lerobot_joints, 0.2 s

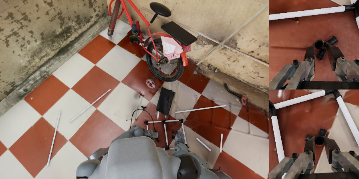R joints -97 45 7 96 62 0 31, 244 -386 36, 54 -18 -82, -31 -95 0, 17. L joints 50 -83 32 -71 21 20 44, 223 -208 35, -11 -60 -79, -98 17 0, 21. Camera 38 -12 1492, 43 -3 -90, -11 -99 -2
{"right_j1.pos": -97.2, "right_j2.pos": 44.8, "right_j3.pos": 6.9, "right_j4.pos": 96.3, "right_j5.pos": 62.1, "right_j6.pos": -0.1, "right_j7.pos": 31.0, "right_grip.pos": 17, "left_j1.pos": 49.9, "left_j2.pos": -82.5, "left_j3.pos": 31.9, "left_j4.pos": -71.0, "left_j5.pos": 20.9, "left_j6.pos": 20.4, "left_j7.pos": 44.2, "left_grip.pos": 21}

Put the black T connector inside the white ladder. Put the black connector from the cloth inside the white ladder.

{"right_j1.pos": -97.2, "right_j2.pos": 44.8, "right_j3.pos": 6.9, "right_j4.pos": 96.3, "right_j5.pos": 62.1, "right_j6.pos": -0.1, "right_j7.pos": 31.0, "right_grip.pos": 0, "left_j1.pos": 50.0, "left_j2.pos": -82.7, "left_j3.pos": 32.0, "left_j4.pos": -71.0, "left_j5.pos": 20.9, "left_j6.pos": 20.5, "left_j7.pos": 44.1, "left_grip.pos": 0}
